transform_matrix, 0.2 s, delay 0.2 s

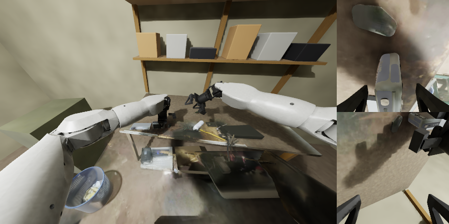R 722 -99 212, 33 59 -74, -21 81 55, 84. L 697 116 57, -1 15 -99, -100 -6 0, 60. Base. Camera 154 61 595, 79 0 -61, 0 -100 0
right matrix: -0.919 -0.209 0.335 0.722 0.028 0.810 0.585 -0.099 -0.394 0.547 -0.739 0.212; gripper: 0.084
left matrix: 0.056 -0.998 -0.013 0.697 -0.987 -0.057 0.148 0.116 -0.149 0.004 -0.989 0.057; gripper: 0.060
base: 0.000 0.000 0.000

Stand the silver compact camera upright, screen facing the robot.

right matrix: -0.919 -0.210 0.335 0.722 0.028 0.810 0.586 -0.098 -0.394 0.548 -0.738 0.213; gripper: 0.085
left matrix: 0.058 -0.998 -0.020 0.698 -0.988 -0.061 0.144 0.108 -0.145 0.011 -0.989 0.119
